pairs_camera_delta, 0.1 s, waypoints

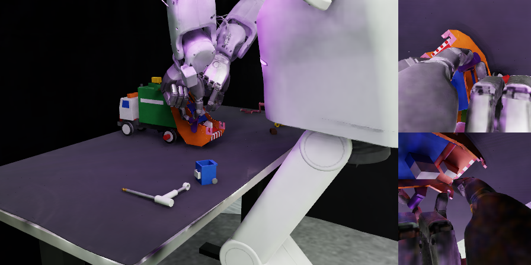R 36 -68 1104, -18 92 36, 58 -20 79, 15, tips -37 -83 196, -33 -103 194, -18 -75 99, 1 -78 91, 19 -87 80. L -21 -41 1062, 25 96 15, -82 12 56, 12, tips -39 85 193, -39 105 193, -17 75 101, 3 76 93, 21 82 84. Camera 338, 0 -97 -26

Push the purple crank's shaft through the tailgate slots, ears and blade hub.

R: position x=+0 y=-1 z=+0 rotation rx=+0.0 ry=-0.1 rz=-0.1 grip=+3 thumb thumb_x=+0 thumb_y=+0 thumb_z=+0 index index_x=+0 index_y=+0 index_z=+0 | L: position x=+5 y=+2 z=-3 rotation rx=-0.9 ry=+0.5 rz=-1.8 grip=-12 thumb thumb_x=+0 thumb_y=+0 thumb_z=+0 index index_x=+0 index_y=+0 index_z=+0
